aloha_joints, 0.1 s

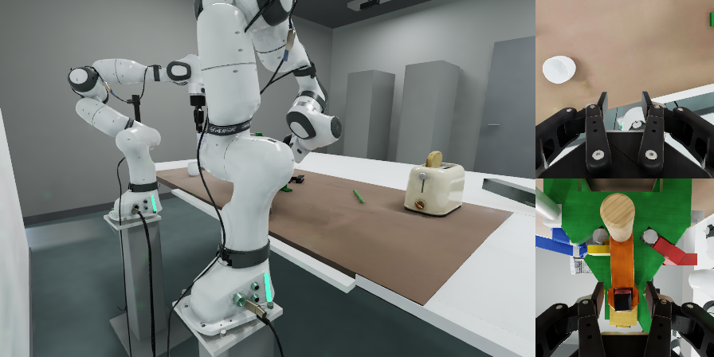R joints 4 -11 16 -147 96 117 46, 398 -47 191, 5 94 -33, -100 5 -2, 51. L joints -49 -60 26 -145 23 89 -14, 283 399 272, 0 1 -100, -27 -96 -1, 44. Camera -346 -914 327, 62 75 -22, 77 -64 0
[-0.847, -1.040, 0.457, -2.528, 0.394, 1.545, -0.245, 0.51, 0.063, -0.189, 0.279, -2.568, 1.676, 2.038, 0.798, 0.58]

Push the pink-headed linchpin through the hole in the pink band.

[-0.847, -1.040, 0.457, -2.528, 0.394, 1.545, -0.245, 0.51, 0.065, -0.179, 0.285, -2.564, 1.683, 2.044, 0.790, 0.65]
